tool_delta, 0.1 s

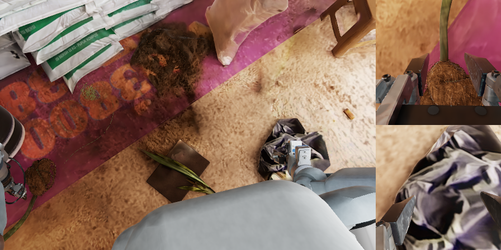R 391 1102 190, 6 87 49, 100 -9 2, 77. L -626 1056 7, -11 93 -36, -95 1 31, 42. Camera 1199, 0 97 26, 100 0 0

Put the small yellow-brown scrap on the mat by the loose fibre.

R508519506494501509501 L500500500500500500501
